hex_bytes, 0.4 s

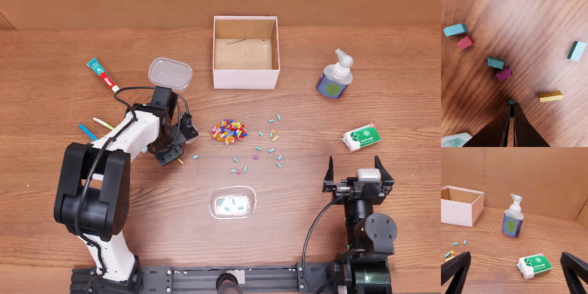R 296 731 224, 7 10 99, 98 -21 -5, 91. L -149 896 301, 2 100 1, 56 0 -83, 5. Camera 909, 0 94 34, 100 0 0

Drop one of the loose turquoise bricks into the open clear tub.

80080080080080080000081D7EF6578928A97FAF47
